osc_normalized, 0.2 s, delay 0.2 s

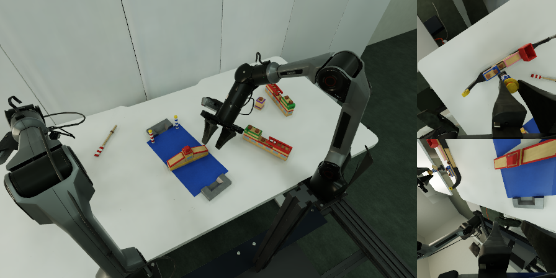R 243 -37 189, -26 68 -69, -22 -74 -64, 50. L 391 427 178, 14 21 -97, 85 -52 1, 29. Camera -179 207 804, 55 -30 -78, -48 -88 0

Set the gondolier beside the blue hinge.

[0.000, 0.000, 0.000, 0.000, 0.000, 0.000, -0.02, 0.000, -0.002, 0.001, 0.000, 0.000, 0.000, 1.00]
